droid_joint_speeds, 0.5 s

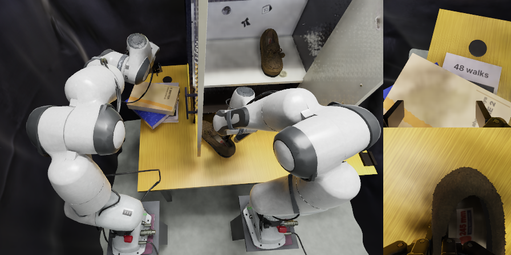R joints -1 -3 18 -157 15 149 151, 350 -180 83, -12 9 -99, -53 84 14, 12. L joints -14 11 4 -118 14 147 -34, 657 207 244, 35 8 -93, 22 -98 0, 88. Camera -124 8 1118, 47 -1 -88, -6 -100 -2

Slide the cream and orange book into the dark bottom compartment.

[0.00, 0.00, 0.00, 0.00, 0.00, 0.00, 0.00, 1.00, 0.04, 0.47, 0.01, 0.53, -0.07, -0.11, -0.02, 0.01]
